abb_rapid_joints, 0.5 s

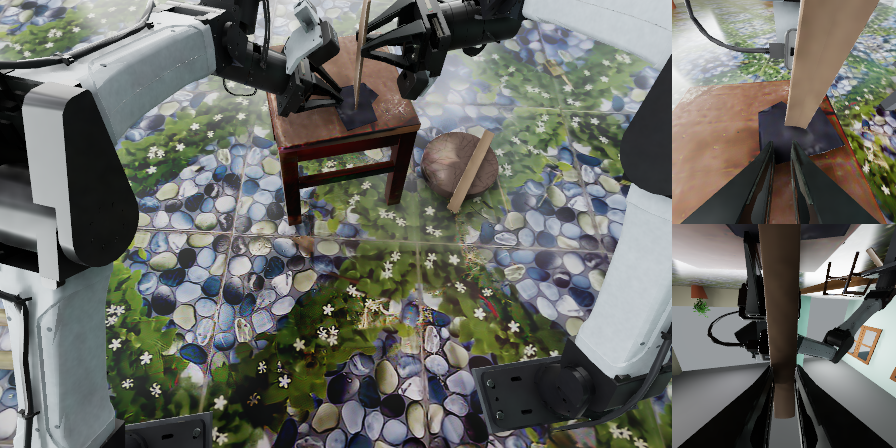R joints 5 126 105 -42 -84 113, 453 -87 369, -3 100 -9, -100 -4 -6, 24. L joints -22 139 118 -36 53 51, 475 -44 263, 0 -86 -51, -100 -1 0, 20. Camera 67 18 677, 40 -7 -92, -14 -99 2
T_ROB_R: MoveAbsJ [4.7,126.3,104.5,-41.6,-84.2,113.4], vmax, fine, tool0;
T_ROB_R: g_MoveTo 24.0;
T_ROB_L: MoveAbsJ [-21.5,139.4,117.6,-35.7,53.2,51.3], vmax, fine, tool0;
T_ROB_L: g_MoveTo 19.8;

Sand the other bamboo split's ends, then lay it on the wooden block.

T_ROB_R: MoveAbsJ [4.8,128.9,104.6,-42.1,-83.1,114.9], vmax, fine, tool0;
T_ROB_R: g_MoveTo 0.0;
T_ROB_L: MoveAbsJ [-21.6,140.8,117.4,-37.4,51.1,51.4], vmax, fine, tool0;
T_ROB_L: g_MoveTo 20.0;
